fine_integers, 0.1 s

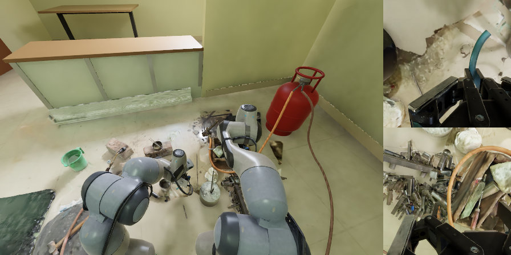R 440 -370 364, 4 -5 -100, 94 35 2, 88. L 410 -21 69, -2 1 -100, 35 94 0, 11. Camera -85 -66 1115, 70 -4 -71, -7 -100 -1
43960,-37000,36392,17549,25287,-322,8790,41031,-2108,6889,-5497,-30704,-86,1113

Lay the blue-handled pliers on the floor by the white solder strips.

43949,-37007,36381,17562,25269,-347,8800,44259,-5438,4262,-5553,-30887,-27,0
